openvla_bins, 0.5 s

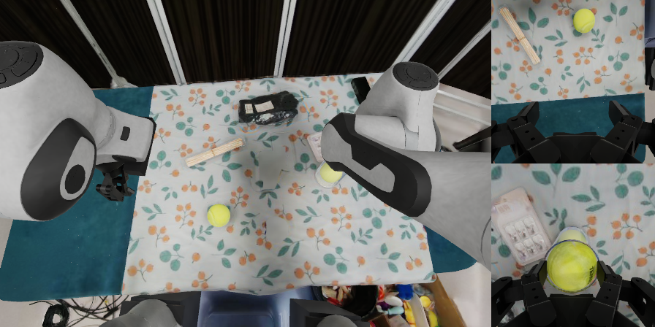R 267 -21 734, 0 36 93, -8 93 -36, 60. L -231 14 566, -1 33 94, -10 94 -33, 85. Camera 851, -1 -36 -93

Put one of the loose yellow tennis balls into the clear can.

128 127 127 128 128 128 255 128 128 128 128 128 128 255
